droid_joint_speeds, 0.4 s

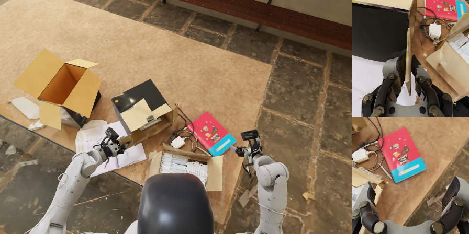R joints -78 -52 111 -124 -39 -4 79, 458 -350 254, 78 20 -60, 24 -97 -1, 121. L joints 73 -36 -73 -97 28 -30 -24, 493 235 168, 61 -69 -38, -71 -69 14, 3. Camera 70 -4 1225, 48 -1 -88, 0 -100 2

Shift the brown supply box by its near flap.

[0.00, 0.00, 0.00, 0.00, 0.00, 0.00, 0.00, 0.00, -0.65, -0.09, 0.19, 0.74, 0.00, -0.48, -0.31, 1.00]
